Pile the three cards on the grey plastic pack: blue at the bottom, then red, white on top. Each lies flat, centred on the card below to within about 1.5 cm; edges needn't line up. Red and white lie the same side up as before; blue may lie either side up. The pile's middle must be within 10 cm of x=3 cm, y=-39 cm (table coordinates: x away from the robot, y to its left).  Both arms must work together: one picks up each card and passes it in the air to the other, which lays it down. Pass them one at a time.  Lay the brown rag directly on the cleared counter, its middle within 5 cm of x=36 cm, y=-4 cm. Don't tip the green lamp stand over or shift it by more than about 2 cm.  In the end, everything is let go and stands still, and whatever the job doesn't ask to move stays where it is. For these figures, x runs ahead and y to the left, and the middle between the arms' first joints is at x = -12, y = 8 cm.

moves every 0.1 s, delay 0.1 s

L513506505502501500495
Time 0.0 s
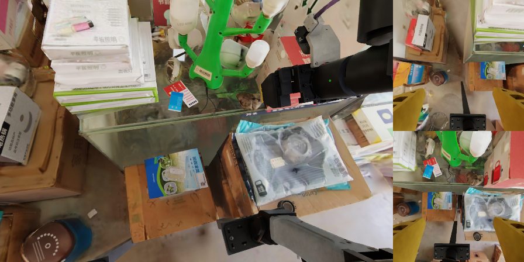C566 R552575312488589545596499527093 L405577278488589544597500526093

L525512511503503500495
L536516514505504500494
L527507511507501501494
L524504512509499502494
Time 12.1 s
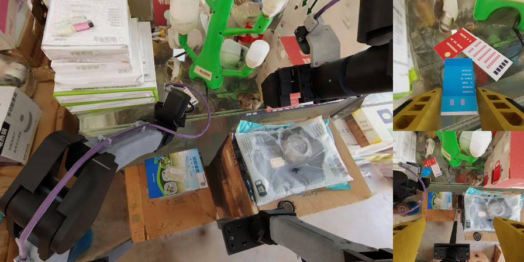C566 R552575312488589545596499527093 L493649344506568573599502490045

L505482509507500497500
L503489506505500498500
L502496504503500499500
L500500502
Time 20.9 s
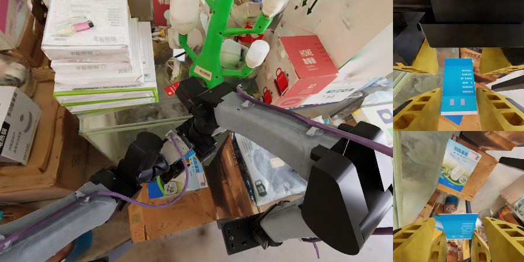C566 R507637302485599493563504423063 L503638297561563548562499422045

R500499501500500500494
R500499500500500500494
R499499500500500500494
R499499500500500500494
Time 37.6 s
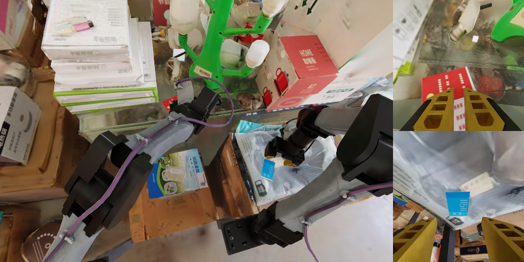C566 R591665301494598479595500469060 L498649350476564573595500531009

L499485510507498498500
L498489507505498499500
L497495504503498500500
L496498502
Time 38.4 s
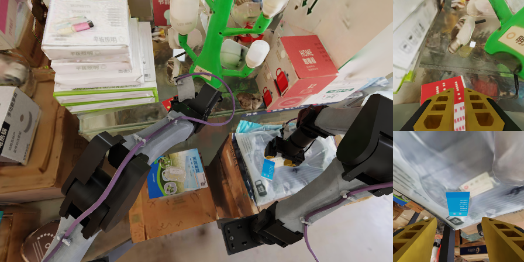C566 R591665301494598479595500469060 L499645352476560576594496533009

hold
L499491500
L499481500
L494482496498492501500
L489485492496485502500
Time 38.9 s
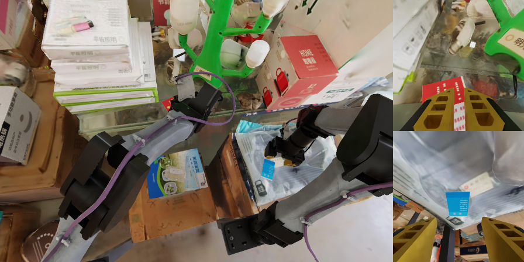C566 R591665301494598479595500469060 L499642352475560576594496534009

L485492489495479503540
L481509485492477504540
L481532481489482507540
L484551478486488509540
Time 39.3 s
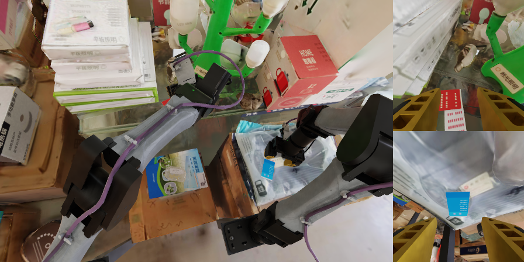C566 R591665301494598479595500469060 L496629354464557574585487551058

L488553479486494509535
L494544485490497507516
L498536489493499506500
L499536491493499505500
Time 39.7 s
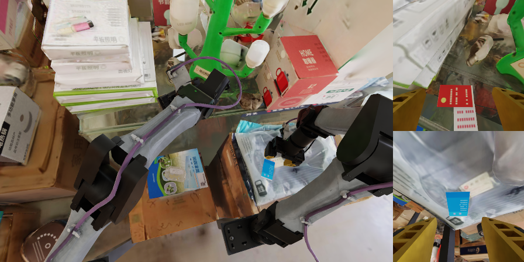C566 R591665301494598479595500469060 L493635351459560568583494556092

L499539491493500505500
L499538491493500505500
L499538491493500506500
L499536492493500505500
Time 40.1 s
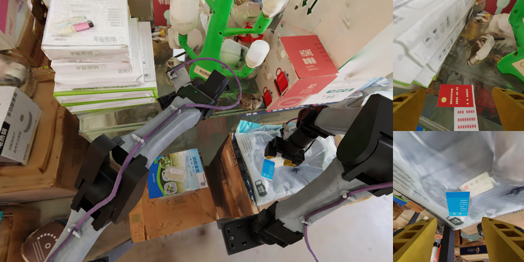C566 R591665301494598479595500469060 L493636351458561568582494556092

L500535492493500505500
L500535492493500505500
L500535492493500505500
L500530493494500505500
L499518494496500503500
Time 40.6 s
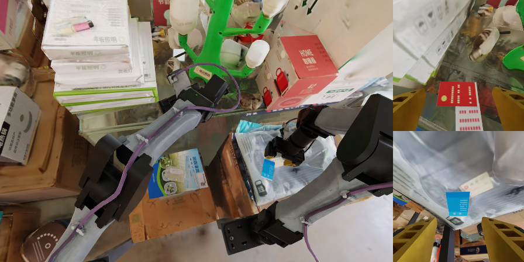C566 R591665301494598479595500469060 L493644349456562565583499556092

L499504497
L498497499
L498496500
L499496500
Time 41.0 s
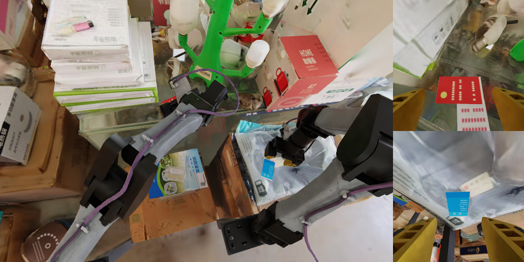C566 R591665301494598479595500469060 L493646349456562564583500556092

L499496500
L499496500
L499496501
L500496501
L500496501
L500497501
L500497501
L502502499500502500500
L504508497
L504509496500503500500
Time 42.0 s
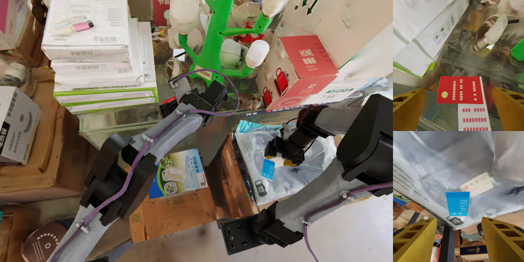C566 R591665301494598479595500469060 L493647348455563563583502556092

L505508499501503499500
L507506501502503498500
L508504502502503498500
L507506501501503498500
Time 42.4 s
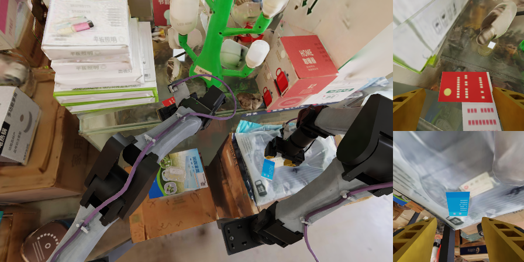C566 R591665301494598479595500469060 L492650347455562564582502557092

L506509500500503499500
L506511499500503499500
L505513498499503500500
L505512498498503500500
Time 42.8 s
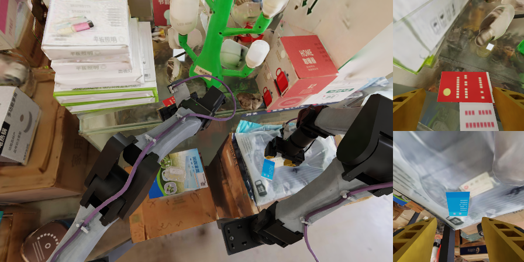C566 R591665301494598479595500469060 L493650348455561566582499557092

L505512497497503500500
L505512497497503500500
L505512497497503500500
L505512497497503500500
L505512497497503500500
L505512497497503500500
L505512497497503500500
L504511496497503500500
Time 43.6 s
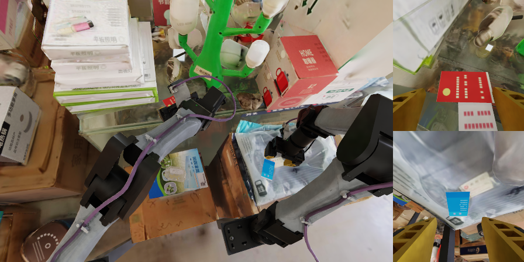C566 R591665301494598479595500469060 L493650349456560566583499556092

L503511496497502500500
L501510496496502500500
L500508496496501501500
L499507497497500500500
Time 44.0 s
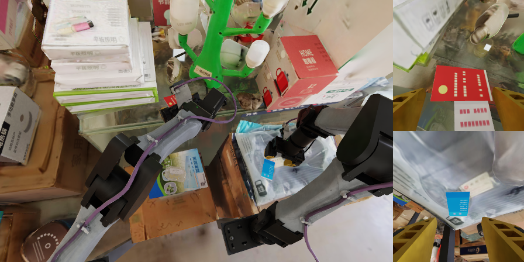C566 R591665301494598479595500469060 L495651349457561567584499554092

L498506497
L498506497
L498506497
L498505497
L498505497
L498505497
L498505497
L498505497
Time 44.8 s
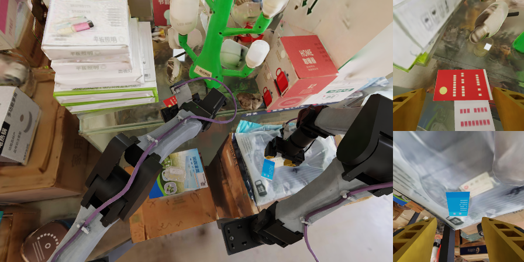C566 R591665301494598479595500469060 L495651348457561567584499554092

L498505498
L498505498
L498505498
L498505498
L498505498
L498505498
L498505498498500500495
L498505498498500500495
L499505498498500500494
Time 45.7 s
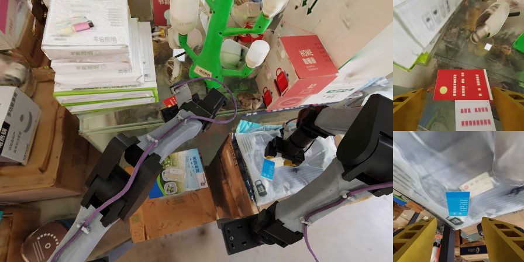C566 R591665301494598479595500469060 L494651348457561567584499555088

L499505499498500500494
L500505499498501500494
L500505499498501500494
L500505500498501500494
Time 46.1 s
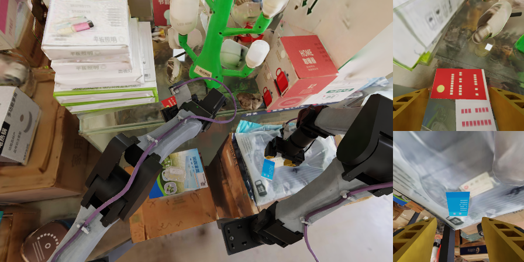C566 R591665301494598479595500469060 L494651348456561566583499556080

L500505500498501500494
L500505500498501500494
L501505500498501500495
L501505500498501500495
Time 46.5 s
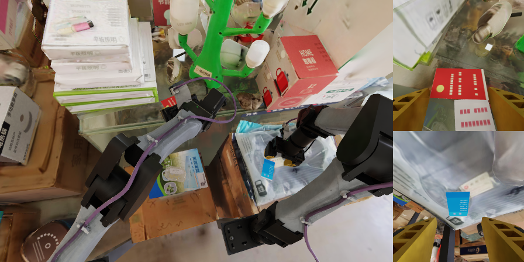C566 R591665301494598479595500469060 L494651348456561566583499556079

L501505500498501500507
L500505500
L501500500
L501495500
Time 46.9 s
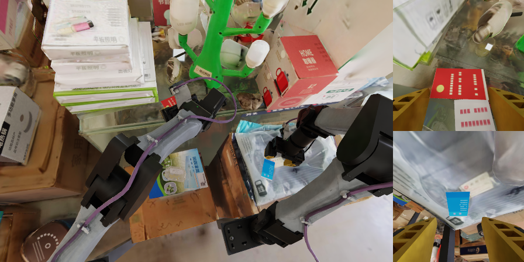C566 R591665301494598479595500469060 L494651348456561566583499556079

L501489500
L500484501
L500476501
L499469502
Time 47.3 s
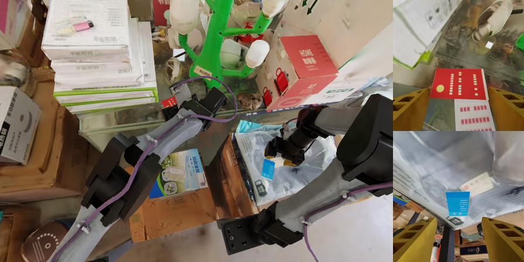C566 R591665301494598479595500469060 L494651347457563564583501555079

L499470503
L499471504504500501500
L499472505505500501500
L499472506506500500500
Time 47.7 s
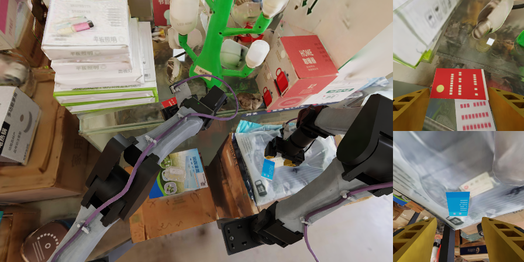C566 R591665301494598479595500469060 L494651346458565563584502554079

L499472506506500500500
L499472506506500501500
L499473506506500500500
L499473506506500500500
L500474506506499500500
L501476507507499499500
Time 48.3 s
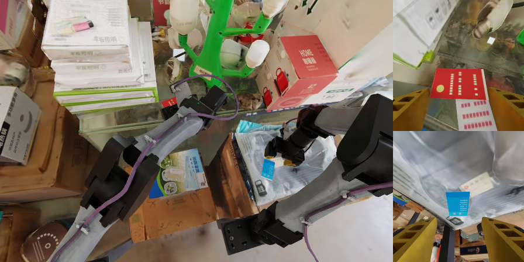C566 R591665301494598479595500469060 L494649346458566562585504553079

L501480507507498499500
L500485507506498499500
L499491505505498500500
L499494504504498500500
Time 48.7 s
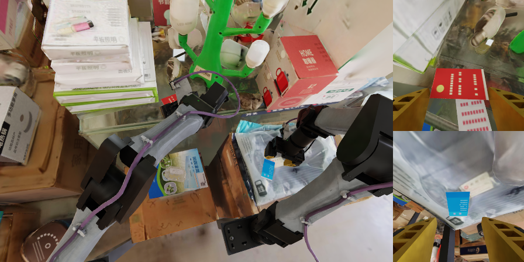C566 R591665301494598479595500469060 L494646346458564564585503553079

L500495504504499499500
L501496504503499499500
L502497503503499499500
L502498502
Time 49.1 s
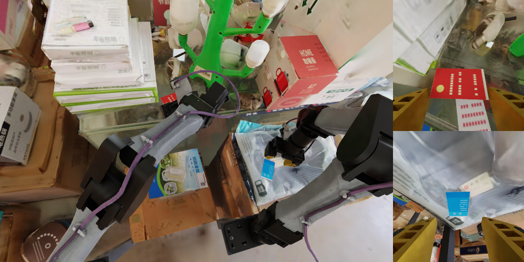C566 R591665301494598479595500469060 L494645347456563565584503554079

L502498502
L502499502
L502500502
L501501501
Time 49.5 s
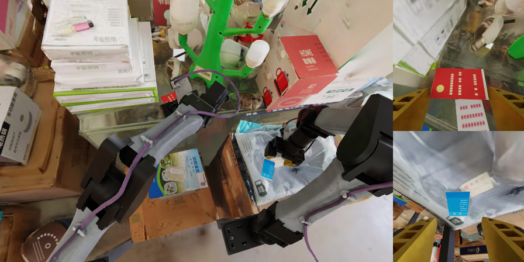C566 R591665301494598479595500469060 L494644347457562565584502554079

L500502500
L500503499
L500503499
L500503499
L499503499
L502493494
L504482488
L510478475
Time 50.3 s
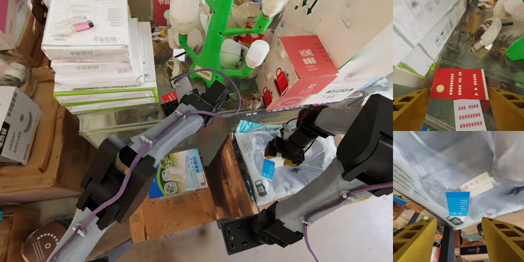C566 R591665301494598479595500469060 L494643348457562566584500555079

L515474464
L513478463
L508488460497504502500
L502499459496507504500
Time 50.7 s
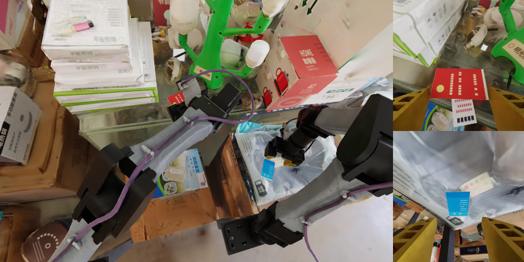C566 R591665301494598479595500469060 L502634339461561569585495552079

L497505463496514504500
L499503473498520502500
R489491495500500500534 L504500483500522500500
R477482491500500500534 L511499490500523497500
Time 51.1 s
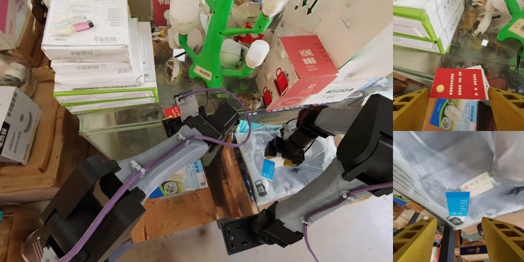C566 R591665300494598479595500469075 L497636327465562571591503542079

R468473487500500500518 L515501492500523497500
R474474492 L514504493499519498500
R473474491 L513504491498519498500
R470475486498504501500 L513504490498520498500
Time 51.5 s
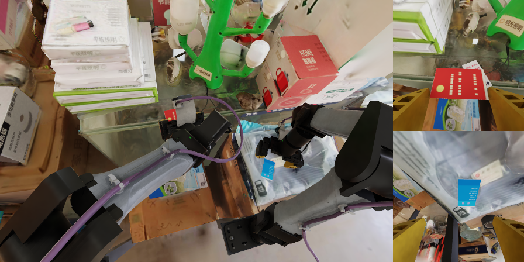C566 R583658298495598481596499472093 L499635325477561576596502528079

R463471482497503501500 L511505485498522499500
R471475485498503501500 L511504489498518498500
R470476485498506501500 L511503489499520498500
R467478483497510501500 L512503487499523498500
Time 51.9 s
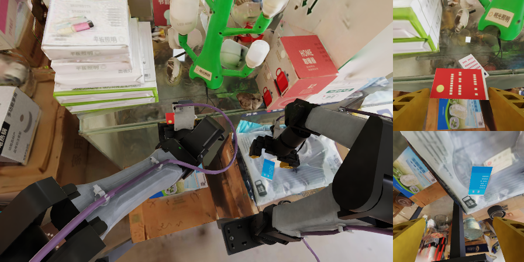C566 R574651296496598482596499472093 L499635322488561578599502514079

R467479483497510501500 L509505485498523499500
R465481487497517502500 L511503483499526498500
R465485489496524502500 L512502483499528497500
R462487490495528502500 L510503480499531498500
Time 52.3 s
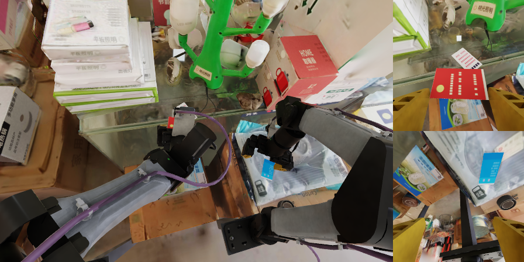C566 R564646294493598482593500463093 L500637316503563578600503494079

R461487491496531502500 L511502480500533497500
R461487491496533502500 L512502479500534497500
R461486492496534502500 L513501477500535497500
R459486496496532502500 L515500477501535497500
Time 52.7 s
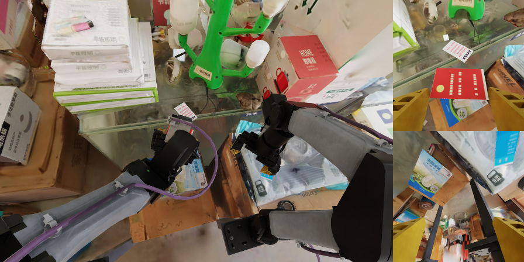C566 R552643293487598483581501441093 L499638310522565573595502470079

R457485501496529502500 L515499475501536496500
R457484510497522501500 L514500476501533496500
R459481520498516501500 L513500477501531496500
R460481528500511501500 L513499478501528496500
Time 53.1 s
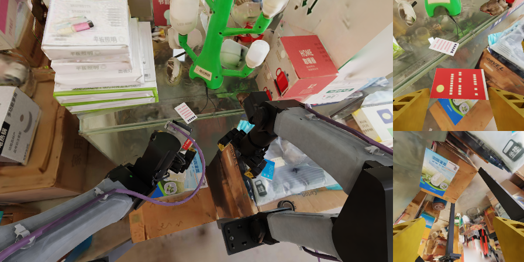C566 R539639296483597485569501428093 L500639305539565565585501447079

R471488519498509501500 L512499481501523496500
R470493513497507500500 L511499480501523497500
R468495511497506500500 L510499479501524497500
R464495513497504500500 L508500478501524497500
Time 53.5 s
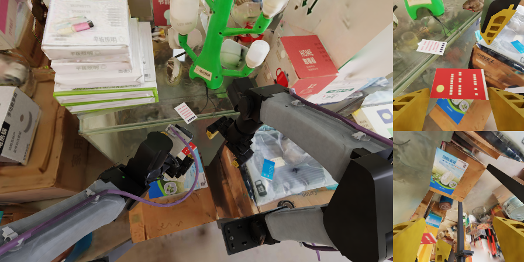C566 R529637301482597485566501425093 L501639302549565558575501434079

R473495511498504500500 L507501480501520496500
R478497508499505500500 L507502483500516497500
R481499506499504500500 L507501486500512496500
R479500506499503500500 L506499488500510496500
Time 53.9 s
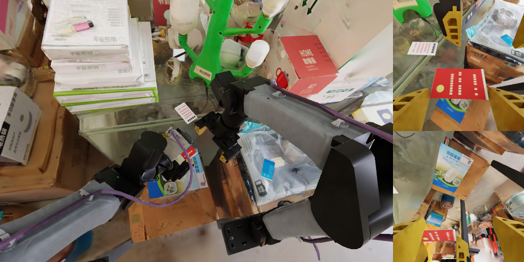C566 R522636303482597485565500424093 L502639299555565552568501427079

R480500507 L505499490500509496500
R482499508500503501500 L504500490500508497500
R484499508500503501500 L504499492500507497500
R484499509501503501500 L504498494500505497500
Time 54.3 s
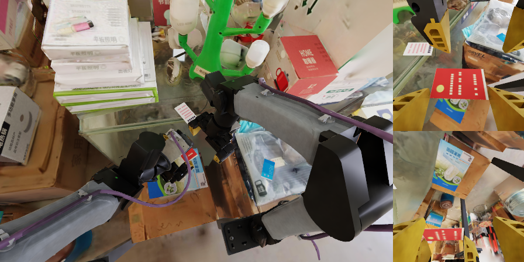C566 R518637304482597483565499424093 L502639297558565549565500424079

R484499508 L504497497500503498500
R484499508 L502498498
R486499509502502502500
R489499509502502502500
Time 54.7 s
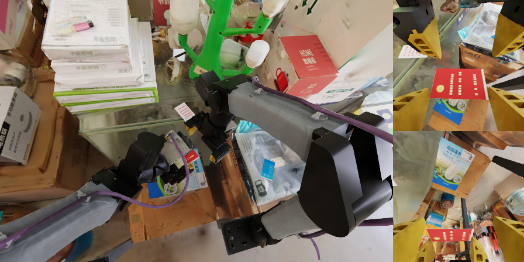C566 R515637304483597483564498424093 L503638297561563548562499422079

R491499509502502502500
R492498508
R492499508
R493499507
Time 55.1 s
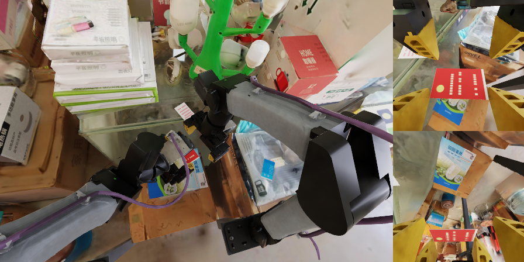C566 R514637305482597484564499423093 L503638297561563548562499422079

R495499504
R497499502
hold
hold
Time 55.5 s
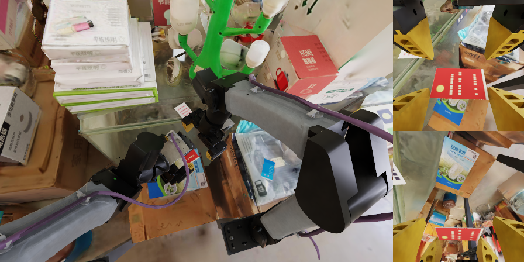C566 R513637306481597485563500422093 L503638297561563548562499422079

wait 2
L499502500
hold
R496503495497502502500 L499501501
R492506492495503504500
R492506491495503504500
R492505490496503503500
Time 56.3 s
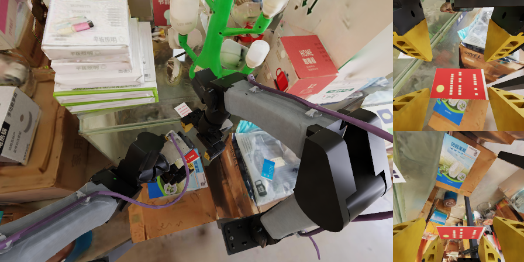C566 R511637306478596483562500421093 L503638297561563548562499422079

R493503488497502502500
R494504487497501501500
R497504488
R499504489
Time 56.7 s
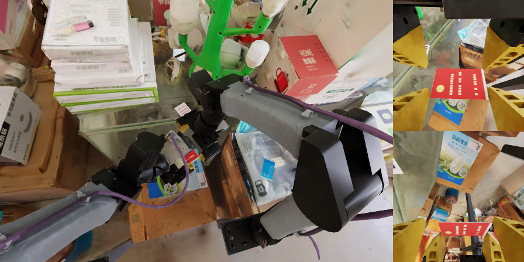C566 R508637305476595483561501421093 L503639296561564547562499422079

R498503488
R496503486
R496503486
R499503488 L501498501
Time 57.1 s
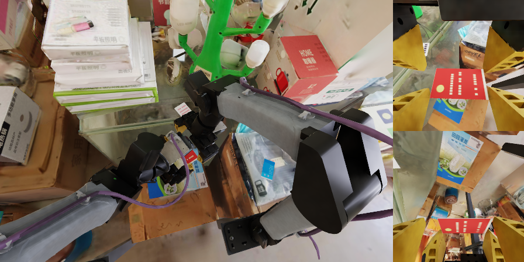C566 R506637303476595482561501421093 L503639296560565547563499422079

R501503490 L501498502
R503503491 L502497502
R503503492 L502497502
R503503492 L502497502
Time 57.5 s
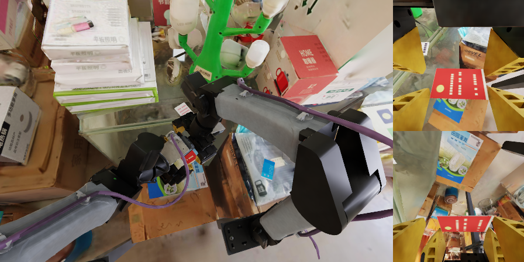C566 R505637303476595482561501420093 L503639296560565547563499422079

R504503492 L501497502
R504502492 L502497502
R504500493 L503496503502500498500
R504500495 L503495504503500498500
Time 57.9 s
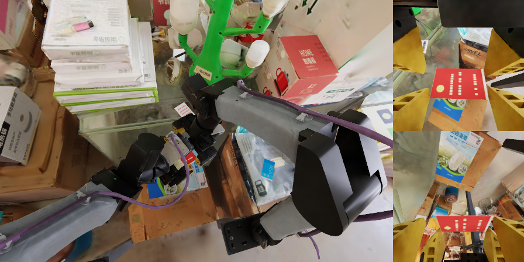C566 R505638302475595481560500420093 L502640296560566546563498422079

R503499497 L502495504503500498500
R501497500
R501496501 L498506497
R501496501 L497507496497500502500
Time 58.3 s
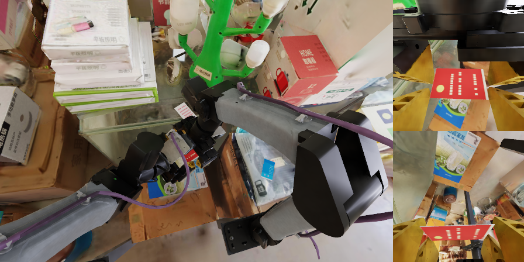C566 R506639300475595480561499420093 L504637298562561550562500422079

R501496501 L497507496497500502500
R500497502 L497507496497500502500
R500498502 L497507496497500502500
R500498503 L497507496497500502500
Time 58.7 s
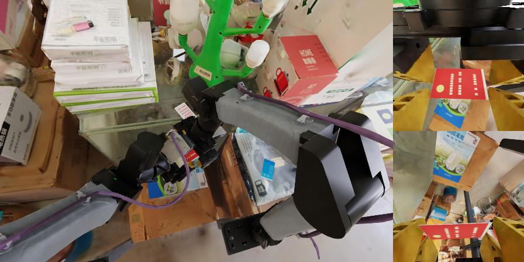C566 R506639300476595480561499420093 L504637298562561549562500422079

R499498503 L498506496
R499498503 L498505497
R499498503 L499503498
R499499503 L499502499
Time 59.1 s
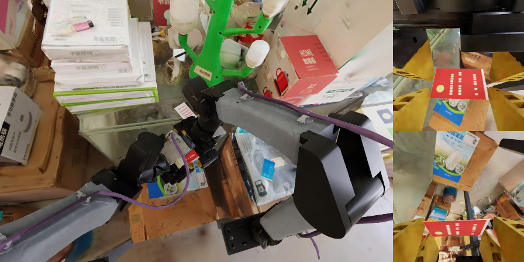C566 R506638300476595480561499420093 L503638297561563548563499422079

R500499502
hold
hold
R500500501500500500495
R500500501500500500495
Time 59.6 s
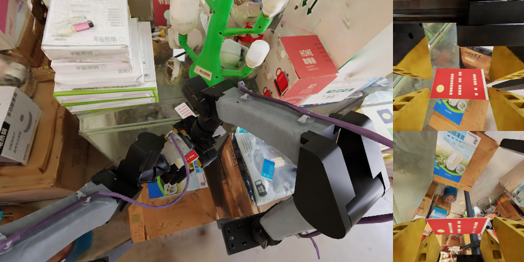C566 R506638300475595480561499420091 L503639297561563548563499422079

R500500501500500500494
R500501500500500500494
R500501499500500500494
R500501499500500500494
